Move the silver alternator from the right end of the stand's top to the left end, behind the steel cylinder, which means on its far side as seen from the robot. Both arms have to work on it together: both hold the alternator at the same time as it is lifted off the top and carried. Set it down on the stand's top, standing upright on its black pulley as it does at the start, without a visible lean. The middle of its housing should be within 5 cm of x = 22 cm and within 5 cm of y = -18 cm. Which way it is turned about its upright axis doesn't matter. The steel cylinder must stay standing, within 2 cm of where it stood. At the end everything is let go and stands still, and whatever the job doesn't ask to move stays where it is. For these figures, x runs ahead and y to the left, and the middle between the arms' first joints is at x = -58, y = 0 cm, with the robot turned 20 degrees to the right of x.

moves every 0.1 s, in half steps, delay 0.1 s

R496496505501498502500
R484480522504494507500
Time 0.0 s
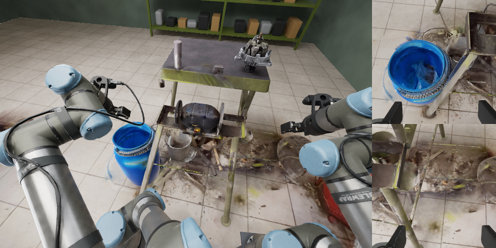C547 R612632355506588546599498490088 L428629372506587548599499489088

R466458547507488514500
R449434574513482520500
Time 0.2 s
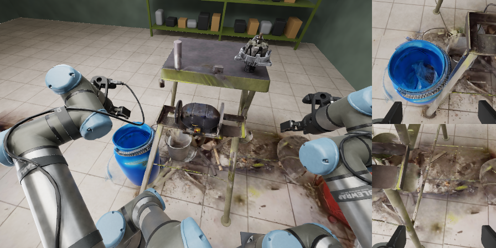C547 R610630357503588548600501492088 L428629372506587548599499489088

R436414597519476524500
R431394613526470527500
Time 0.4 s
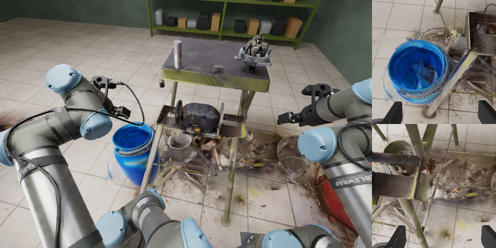C547 R605623364494586551600508498088 L428629372506587548599499489088

R429376627531466529500
R435362635537462528500
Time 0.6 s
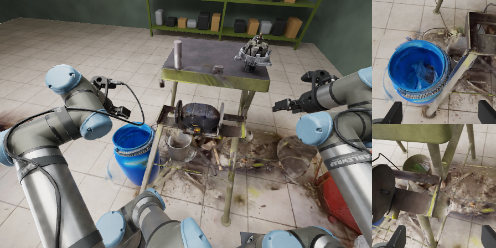C547 R599613374481580557598516509088 L428629372506587548599499489088

R444356638543458525500
R456354631548456522500
